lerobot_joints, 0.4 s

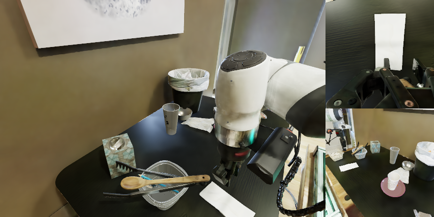R joints 107 -5 -68 -154 -18 143 63, 295 227 176, -3 -17 -99, 15 97 -17, 40. Camera 225 580 568, 60 -65 -46, -75 -66 -3
{"j1.pos": 106.7, "j2.pos": -5.0, "j3.pos": -68.1, "j4.pos": -153.9, "j5.pos": -18.5, "j6.pos": 142.9, "j7.pos": 62.8, "grip.pos": 46}

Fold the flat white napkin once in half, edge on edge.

{"done": true}
